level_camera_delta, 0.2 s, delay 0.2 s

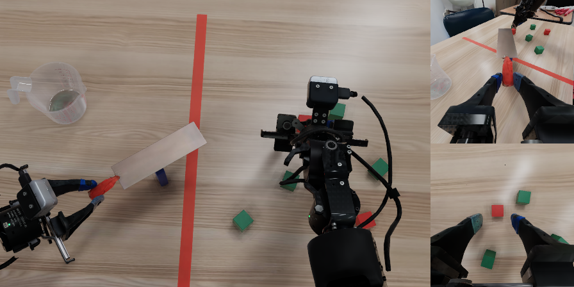R 159 860 327, 4 81 59, 100 1 -9, 50. L -186 820 199, 82 31 48, 50 2 -86, 19. Camera 908, 0 95 32, 100 0 0

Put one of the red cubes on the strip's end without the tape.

R500500500500500500499 L510509500502507497481
